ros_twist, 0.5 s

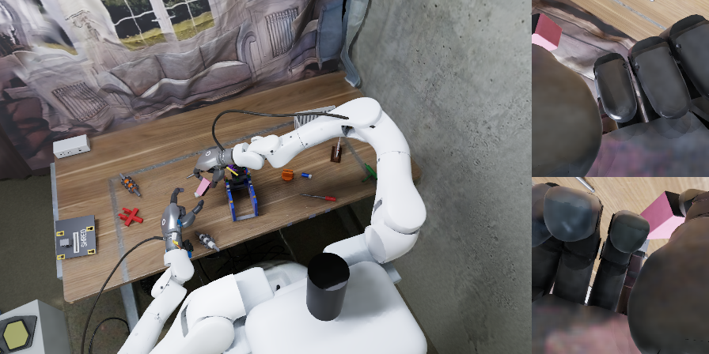R 514 134 180, -4 11 -99, -90 -43 -1, 31, tips -50 -145 232, -48 -187 232, -8 -128 156, 13 -124 144, 20 -139 139. L 473 204 158, 51 -72 -47, 81 59 -3, 77, tips -66 130 227, -65 219 226, -16 144 139, 0 148 130, 17 150 127. Camera -195 170 1238, 52 -19 -83, -34 -94 0

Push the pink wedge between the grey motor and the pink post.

right_twist: {linear: {x: 0.029, y: -0.039, z: 0.076}, angular: {x: 0.25, y: -0.37, z: 0.55}}
right_gripper: {position: 0.000}
right_thumb: {thumb_x: 0.000, thumb_y: 0.000, thumb_z: 0.000}
right_index: {index_x: 0.000, index_y: 0.000, index_z: 0.000}
right_middle: {middle_x: 0.000, middle_y: 0.000, middle_z: 0.000}
right_ring: {ring_x: 0.000, ring_y: 0.000, ring_z: 0.000}
right_little: {little_x: 0.000, little_y: 0.000, little_z: 0.000}
left_twist: {linear: {x: 0.000, y: 0.000, z: 0.000}, angular: {x: 0.00, y: 0.00, z: 0.00}}
left_gripper: {position: 0.095}
left_thumb: {thumb_x: -0.007, thumb_y: -0.015, thumb_z: -0.003}
left_index: {index_x: -0.009, index_y: 0.021, index_z: -0.006}
left_middle: {middle_x: 0.000, middle_y: 0.000, middle_z: 0.000}
left_ring: {ring_x: 0.000, ring_y: 0.000, ring_z: 0.000}
left_little: {little_x: 0.000, little_y: 0.000, little_z: 0.000}
